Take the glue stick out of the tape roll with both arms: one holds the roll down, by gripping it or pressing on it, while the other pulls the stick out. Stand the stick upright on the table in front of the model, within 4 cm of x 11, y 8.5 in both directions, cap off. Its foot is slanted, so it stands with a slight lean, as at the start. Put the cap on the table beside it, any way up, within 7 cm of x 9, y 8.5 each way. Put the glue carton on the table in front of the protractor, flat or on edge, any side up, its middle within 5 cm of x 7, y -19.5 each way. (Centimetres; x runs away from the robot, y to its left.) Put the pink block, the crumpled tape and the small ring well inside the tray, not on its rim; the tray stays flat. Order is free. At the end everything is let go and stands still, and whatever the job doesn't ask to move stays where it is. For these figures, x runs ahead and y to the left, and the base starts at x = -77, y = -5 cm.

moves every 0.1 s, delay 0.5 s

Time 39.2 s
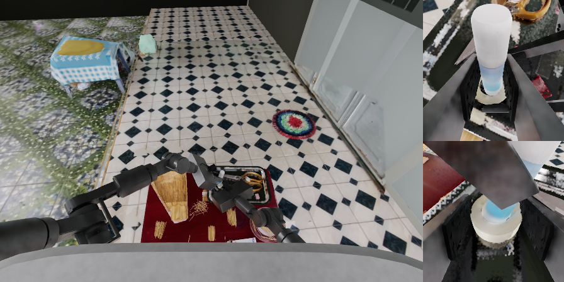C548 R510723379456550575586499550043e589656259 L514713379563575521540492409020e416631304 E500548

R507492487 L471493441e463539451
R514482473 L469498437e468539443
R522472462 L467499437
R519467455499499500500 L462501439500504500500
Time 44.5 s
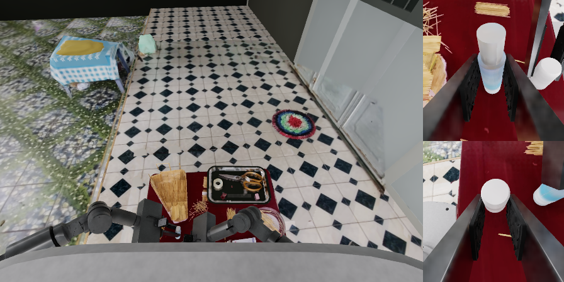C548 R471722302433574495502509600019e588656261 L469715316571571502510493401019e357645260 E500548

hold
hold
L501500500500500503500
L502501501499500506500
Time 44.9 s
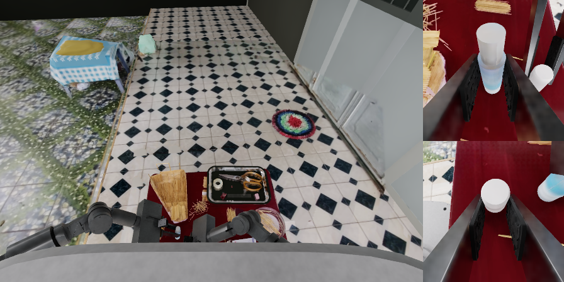C548 R470725302432573495502509600019e587656260 L469716316570571502511493401019e358646260 E500548

L502501500500501504500
hold
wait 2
R500500500500500500514 L500500500500500500514
hold
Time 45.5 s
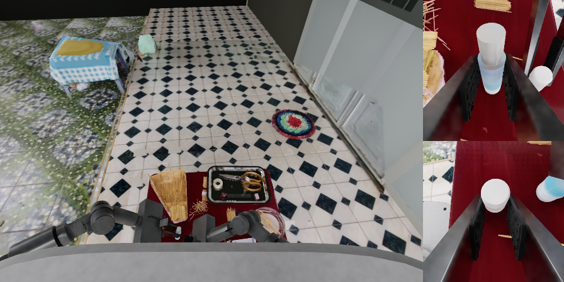C548 R470725302432573495502509600019e587656260 L470716316567574502511492401019e359646260 E500548

L500500500500500500496
R500500500500500500495 L500500500500500500492
L500500500500500500504
R500500500500500500504
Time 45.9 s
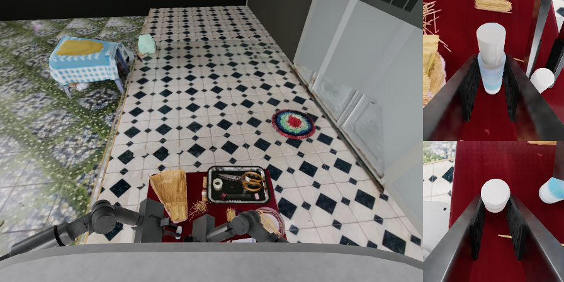C548 R470725301432573495502509600023e587656260 L470716316567574502511493401024e360646261 E500548

R505494500 L495495500
R510489500 L490489500e493498496
R518482502 L482481499e485493496
R524475502 L476474499
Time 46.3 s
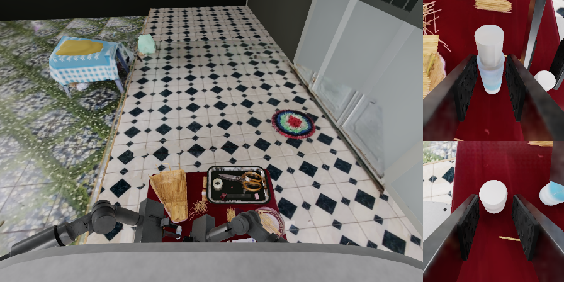C548 R470725301432573495502509600029e587656260 L470716316567574502511493401027e360646261 E500548

R530469503500500500518 L470469500500500500520
R534466503501500500518 L469465500500500500520
R526475503500500499515 L475474500500500501516
R517485502500500499510 L484484500500500500511
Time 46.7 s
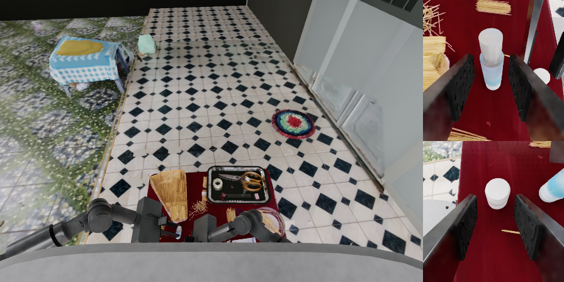C548 R473722301432573494501509600033e590656260 L467712316567574502510493401031e357645260 E500548

R507493501 L493493500
R502498500 L498498500e496496503
hold
hold
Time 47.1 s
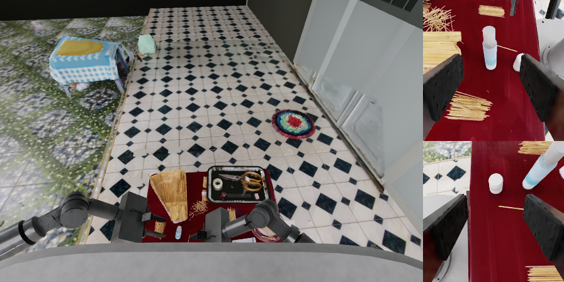C548 R485709302433574495501508600055e600657260 L455700315567574501510493401055e346638260 E500548

hold
hold
hold
hold
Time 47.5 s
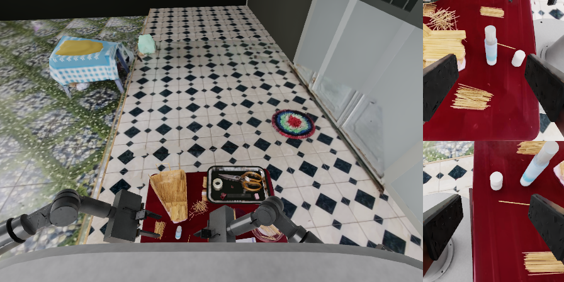C548 R487706302433574495501508600061e603657260 L453697315567574501510492401062e342635260 E500548

hold
hold
hold
hold
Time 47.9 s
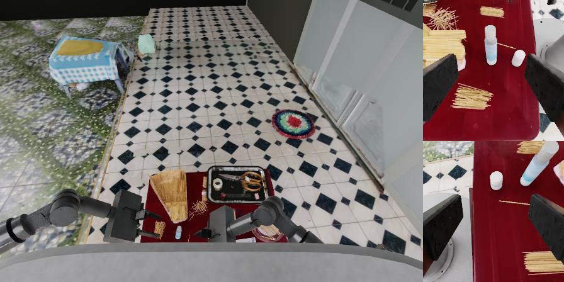C548 R487706302433574495501508600061e603657260 L453697315567574501510492401062e342635260 E500548

hold
hold
hold
hold
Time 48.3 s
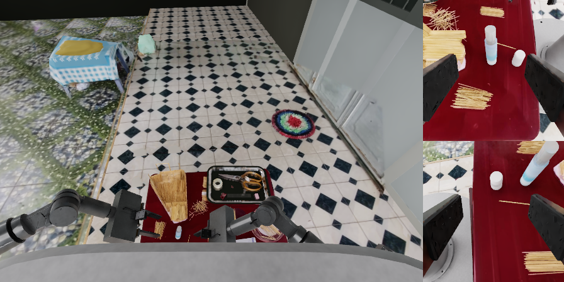C548 R487706302433574495501508600061e603657260 L453697315567574502511492401062e342635260 E500548

done
